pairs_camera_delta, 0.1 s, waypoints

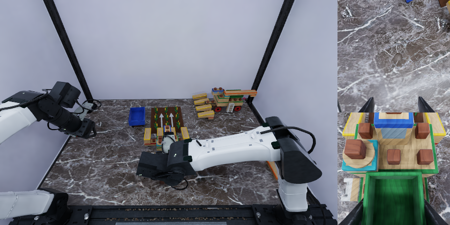R -1 169 610, -6 -1 100, 100 -2 6, 52. L -323 82 621, 12 44 89, 96 16 -21, 51. Camera 660, -1 -76 -65

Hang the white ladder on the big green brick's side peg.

R: position x=+5 y=+24 z=+12 rotation rx=-3.6 ry=+1.1 rz=-2.2 grip=-41 | L: rotation rx=-0.2 ry=-0.2 rz=+0.0 grip=+1
